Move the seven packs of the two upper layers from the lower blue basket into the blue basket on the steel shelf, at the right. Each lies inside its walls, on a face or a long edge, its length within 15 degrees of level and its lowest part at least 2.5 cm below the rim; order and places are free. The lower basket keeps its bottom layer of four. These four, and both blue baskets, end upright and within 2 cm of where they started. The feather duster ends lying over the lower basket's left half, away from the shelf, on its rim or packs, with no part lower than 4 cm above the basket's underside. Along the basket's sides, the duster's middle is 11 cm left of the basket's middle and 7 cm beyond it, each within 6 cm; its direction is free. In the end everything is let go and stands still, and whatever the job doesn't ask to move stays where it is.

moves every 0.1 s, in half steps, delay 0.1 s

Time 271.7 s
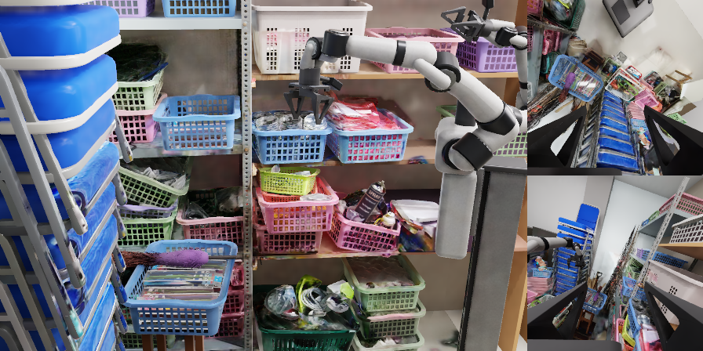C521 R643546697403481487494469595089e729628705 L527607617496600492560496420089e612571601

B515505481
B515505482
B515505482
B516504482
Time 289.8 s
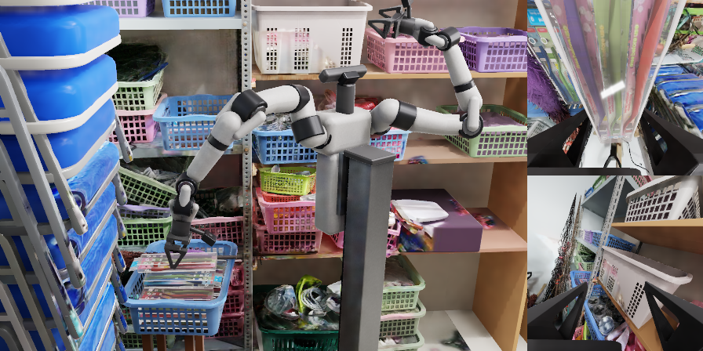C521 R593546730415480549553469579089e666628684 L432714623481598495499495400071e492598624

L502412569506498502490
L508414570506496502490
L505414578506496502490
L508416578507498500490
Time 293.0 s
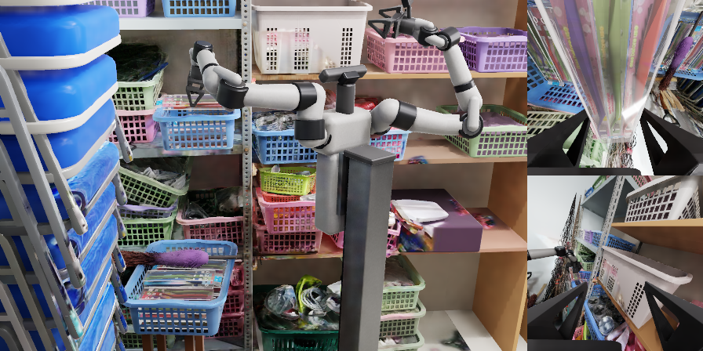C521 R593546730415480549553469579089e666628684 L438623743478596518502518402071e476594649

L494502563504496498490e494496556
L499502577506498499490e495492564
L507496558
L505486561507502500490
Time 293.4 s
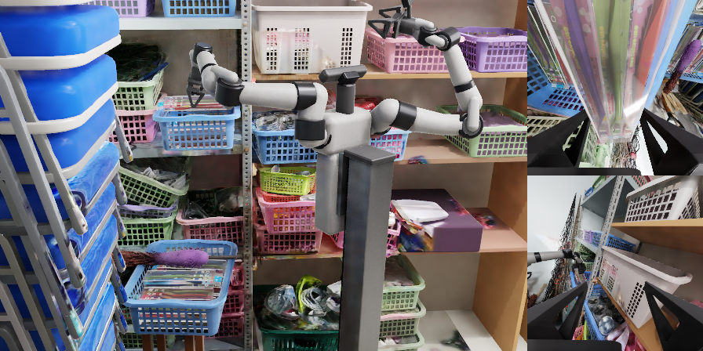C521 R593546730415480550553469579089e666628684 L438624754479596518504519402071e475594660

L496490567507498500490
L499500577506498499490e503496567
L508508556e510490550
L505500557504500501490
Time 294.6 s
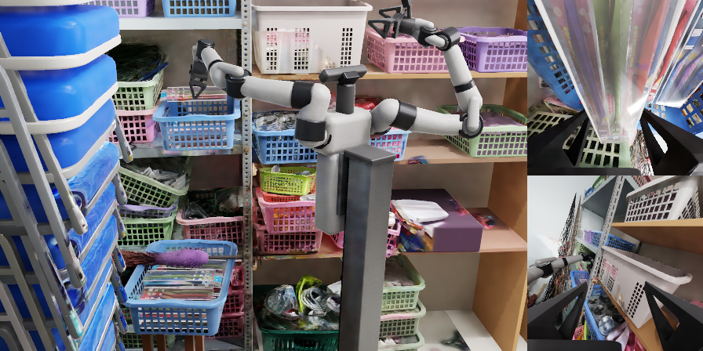C521 R593546730415480550553469579089e666628684 L436623790477594524507526404071e481596694

L501556527
L494570520496498499490e508512524
L498572511494500498490e508510520
L502560508495500497490
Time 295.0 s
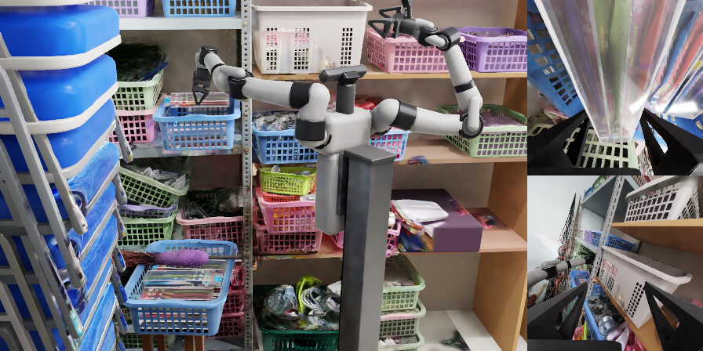C521 R593546730415480550553469579089e666628684 L435636792476595519508521403071e482598698

L507546512499502497490
L505558511497502498490
L498568506494500498490
L500566507
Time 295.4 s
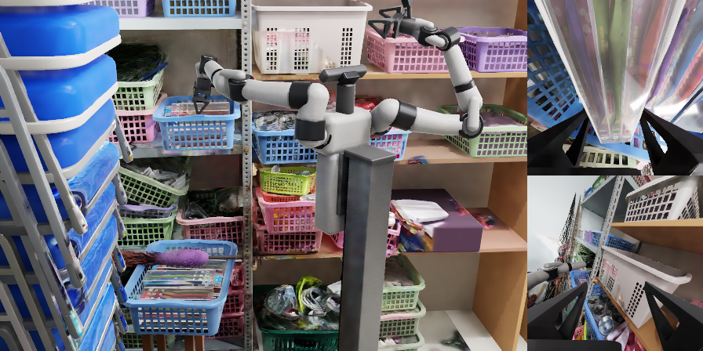C521 R593546730415480550553469579089e666628684 L436645794478596517506519402071e482601700

L502560508496498499490
L499536504498498499514e505508511
L504514505501500498509
L501498503503500499506
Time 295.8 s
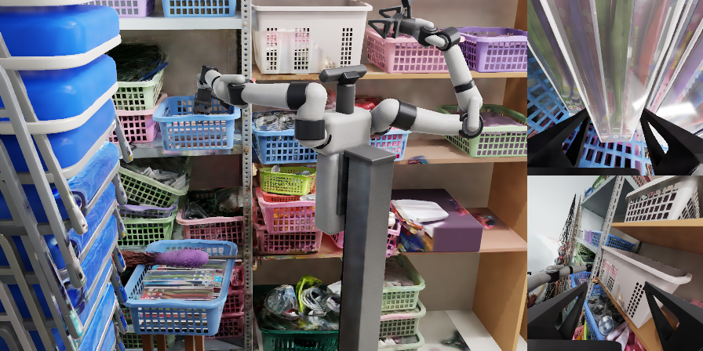C521 R593546730415480550553469579089e666628684 L436653794478596514507516402079e482604702

hold
hold
hold
L499464497504500501500
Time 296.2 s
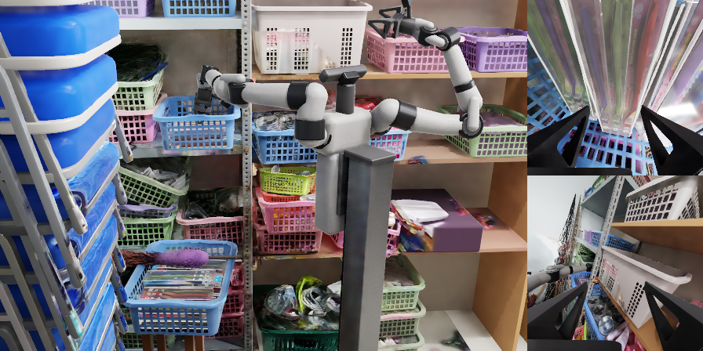C521 R593546730415480550553469579089e666628684 L436652794478596516507517402079e482602701

L499428490507500500500
L496390485511500502500
L498376482512500503500
L501392484511500502500
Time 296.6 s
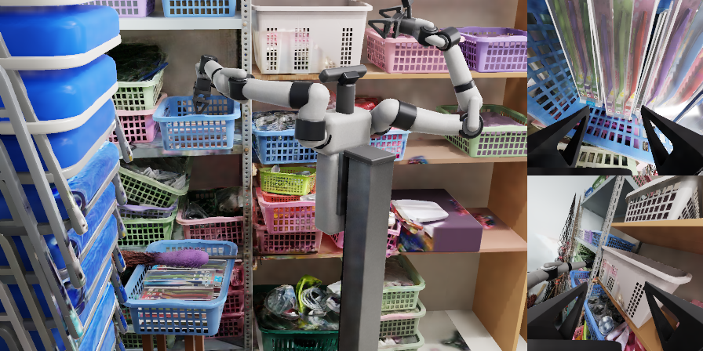C521 R593546730415480550553469579089e666628684 L436635793477595523507525403079e483598699

L500412486507500500500
L499456490
L499490494
L501504496
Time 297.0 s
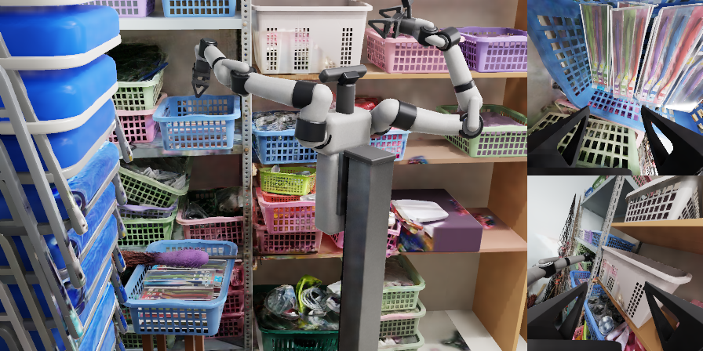C521 R593546730415480550553469579089e666628684 L436622791477593527507530405079e484593696

L501506496
L499506497
L499506497
L501504498
L499504497
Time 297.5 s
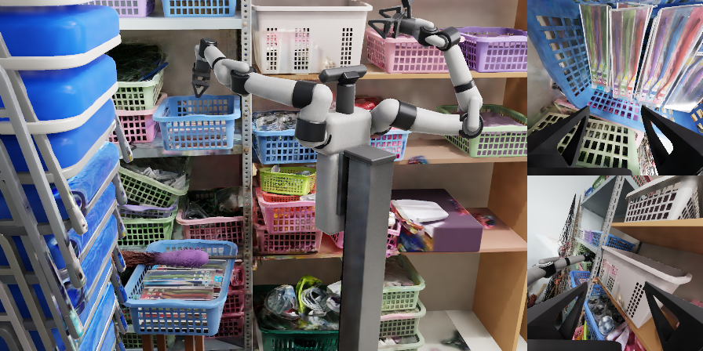C521 R593546730415480550553469579089e666628684 L436623791477594527507529404079e484593696

hold
hold
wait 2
L501500469497500501500
L499498440
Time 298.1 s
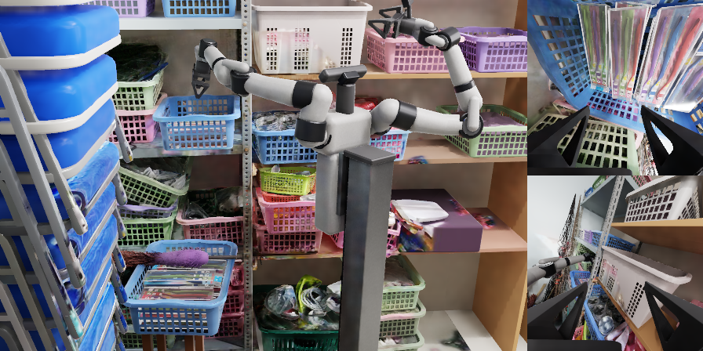C521 R593546730415480550553469579089e666628684 L437626789478595524506526404079e483592693

L491486434499500502500
L485474432
L497480433501500503500
L497488428e506472434
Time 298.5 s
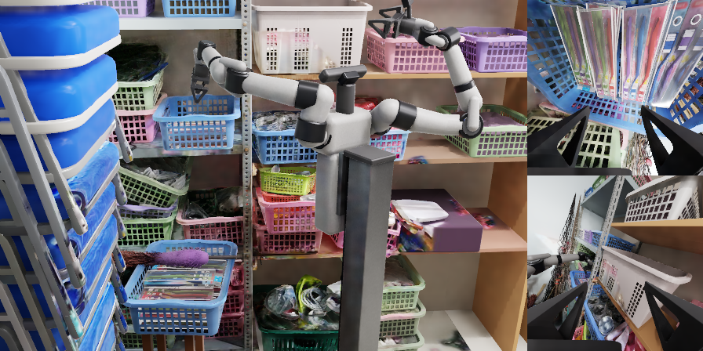C521 R593546730415480550553469579089e666628684 L437626775478595521505522403079e481590681

L494484451502500501500
L495478453502500501500
L502482443501502503500
L505488431499504502500
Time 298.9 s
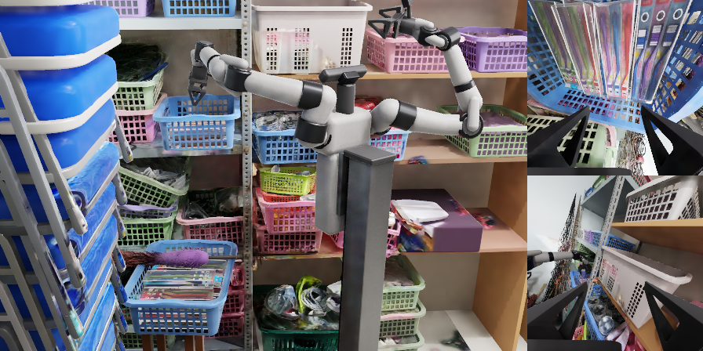C521 R593546730415480550553469579089e666628684 L437626763479596519505520402079e482587670

L494486448
L496484449501500503500
L504490440
L505490431497504501500
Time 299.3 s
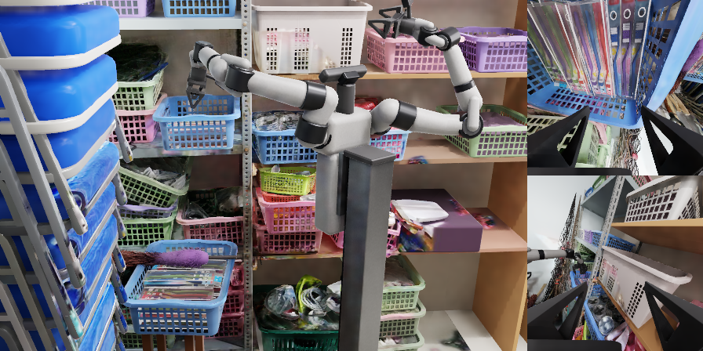C521 R593546730415480550553469579089e666628684 L437626751479596516504518402079e483585660

L494484448
L497486450
L505494438497502501500e526488455
L503492427e529490450
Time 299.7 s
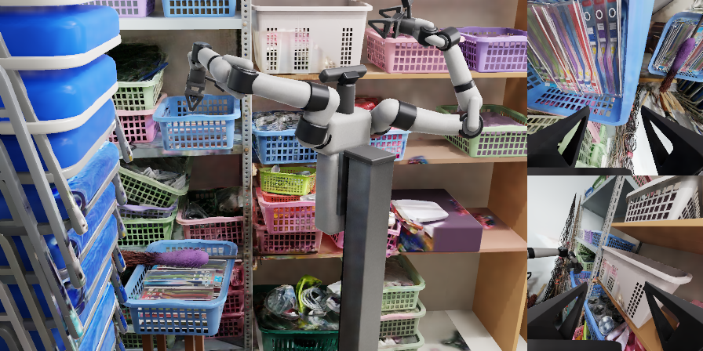C521 R593546730415480550553469579089e666628684 L437627739480597514503515401079e486584650

L496480452502500504500
L498480453502500504500
L506494444499504502500
L503498427497502501500
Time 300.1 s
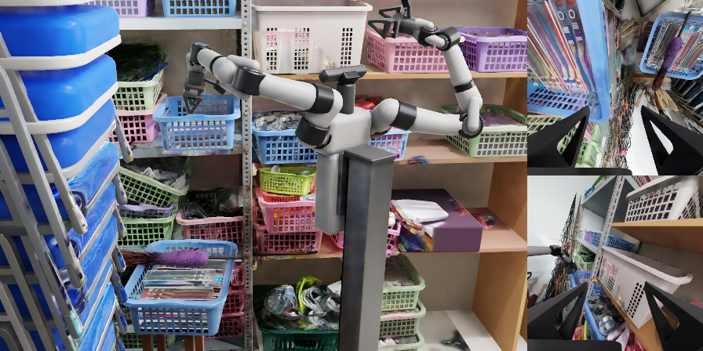C521 R593546730415480549553469579089e666628684 L437626727479597513503514401079e490584642

L496494445
L501500452499502502500
L505514446496504502500
L502520432
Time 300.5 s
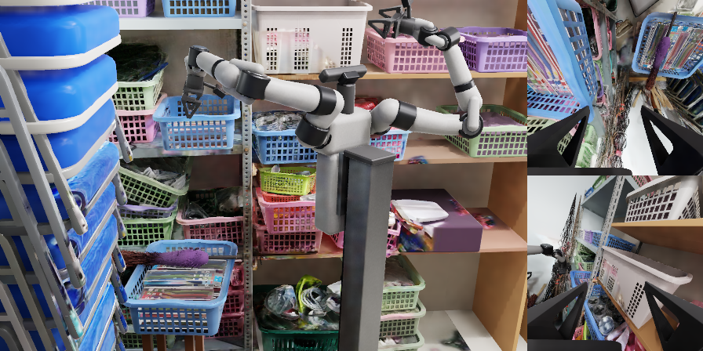C521 R593546730415480549553469579089e666628684 L437628716480597511502512401079e493586634

L496508449499500502500
L497514457
L501530455498502503500
L500540442
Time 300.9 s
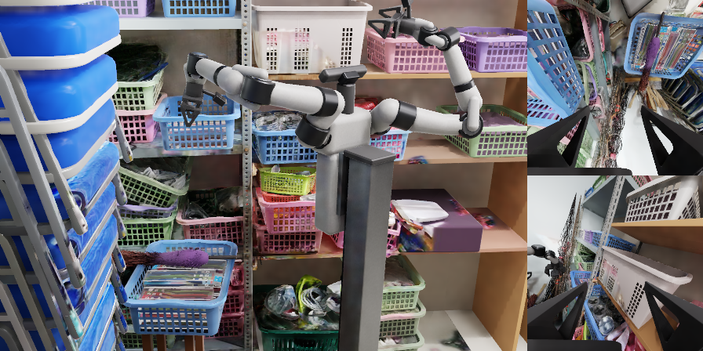C521 R593546730415480549553469579089e665628684 L437634704480598508502509400079e496588627

L498520463
L500522468502502501500
L502538465
L503552456499502502500
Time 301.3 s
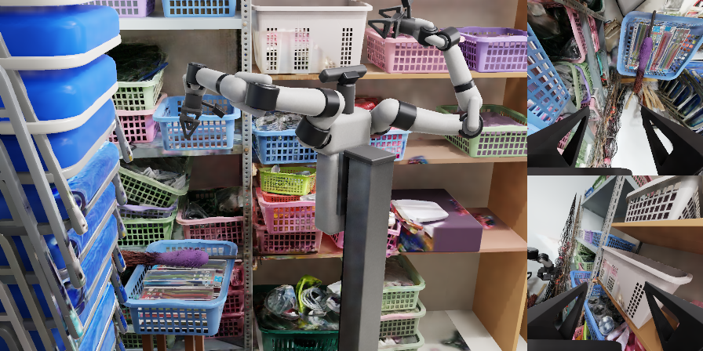C521 R593546730415480549553469579089e666628684 L437642696480598507502508400079e499591622

L498530467
L499526473
L501536467501504503500
L502550453
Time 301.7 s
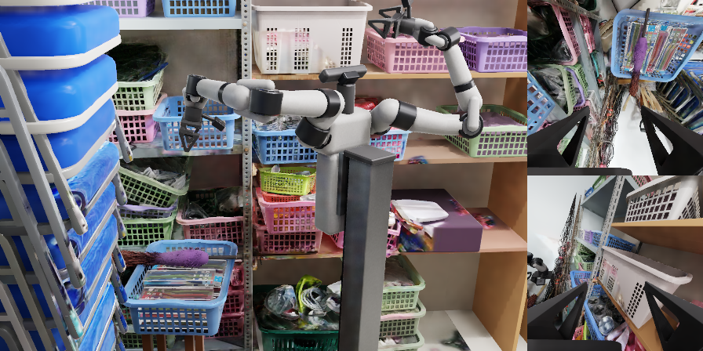C521 R593546730415480550553469579089e666628684 L437651688480598505501506400079e502594618

L500532468
L500530471502502501500
L501540467
L503552456499502502500
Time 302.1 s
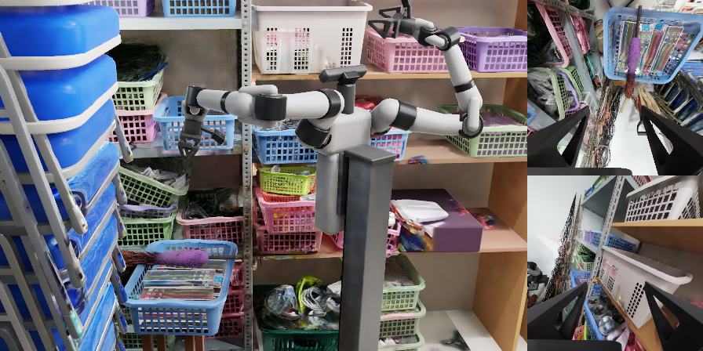C521 R593546730415480550553469579089e666628684 L437660680479598505501505400079e504597614

L500534468
L502532472500502500500
L502542465
L502556453498502499500
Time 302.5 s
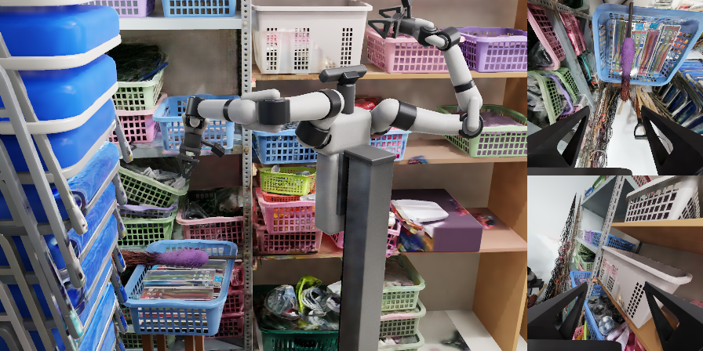C521 R593546730415480550553469579089e666628684 L437669672479598504500504400079e507599612

L501536467
L498532470
L497540462501502503500
L501556448
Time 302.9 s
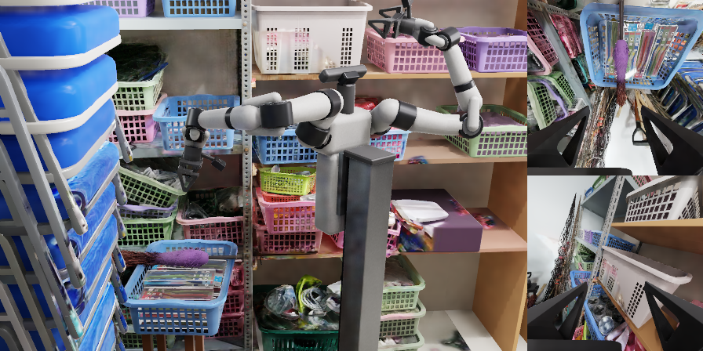C521 R593546730415480550553469579089e666628684 L437678665479598502499502400079e508601610

L501536467
L497532469500500500500
L497540462499502502500
L500554450
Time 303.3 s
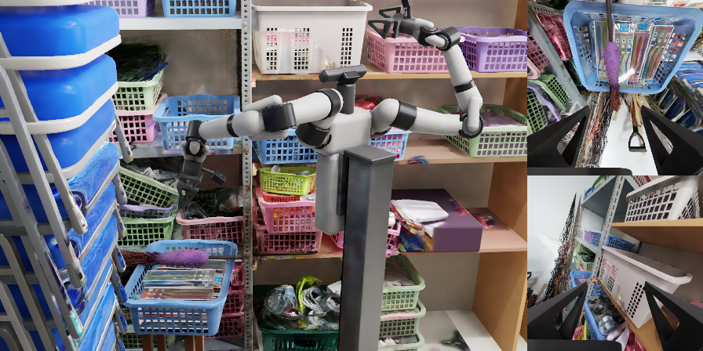C521 R593546730415480550553469579089e666628684 L438687657479598501498501400079e509602610

L499534468
L494532469499500502500e491486511
L493540464e484482516
L503556449497500498500
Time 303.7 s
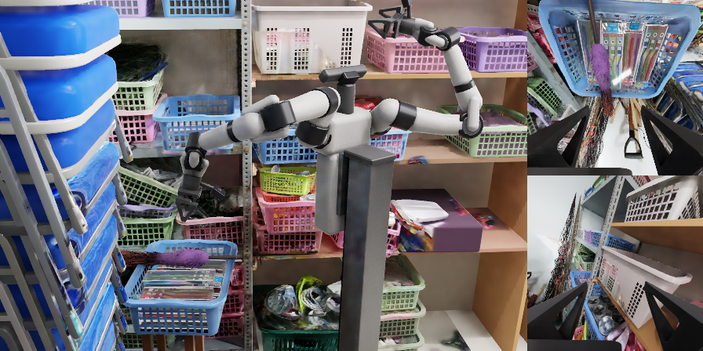C521 R593546730415480550553469579089e666628684 L437696649478598500498500400079e508601611

L507542464
L497536464497502501500
L491540470
L498552453496502502500
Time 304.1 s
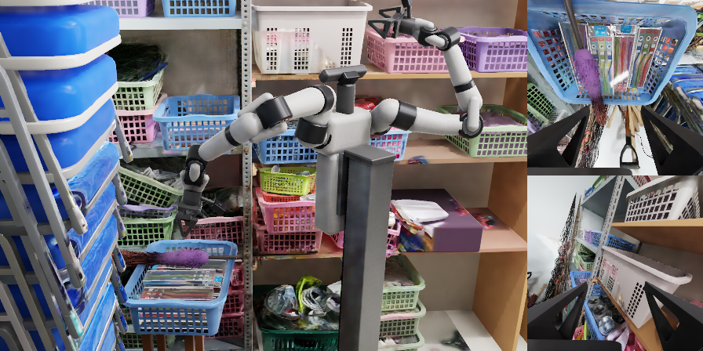C521 R593546730415480550553469579089e666628684 L438706641480598499498499400079e505600614

L500534468
L493532474e464486532
L491542467501504503500e452490540
L509560443
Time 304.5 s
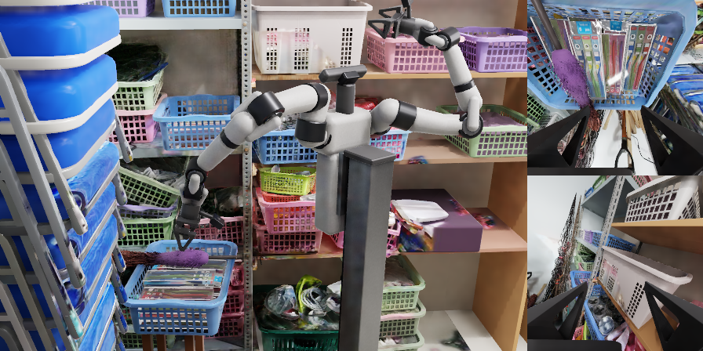C521 R593546730415480549553469579089e665628684 L435713635477597499497498400079e499599619

L520548453494502494500
L498536467
L491544474502504501500
L501554460497504498500
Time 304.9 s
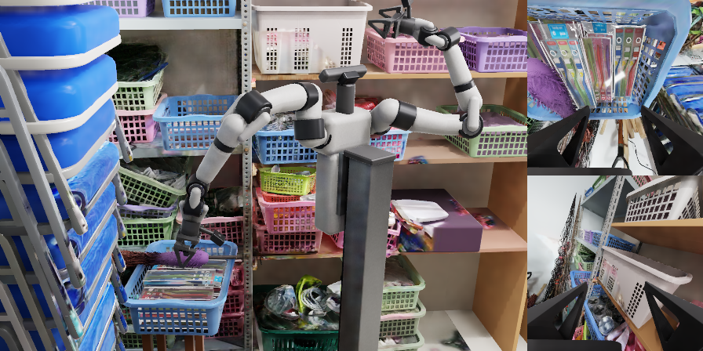C521 R593546730415480549553469579089e665628684 L437724624478598496497495400079e490601625

L507538471
L496542485
L487550487
L494554487e461548527
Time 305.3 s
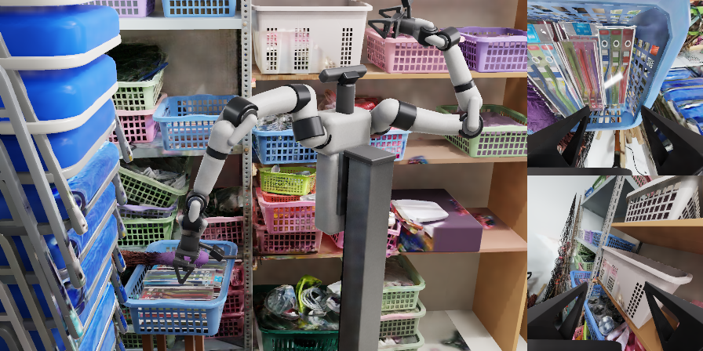C521 R593546730415480549553469579089e665628684 L437733617480598494497493400079e482608632

L495544497e473540515
L503530485
L508524481
L491520503
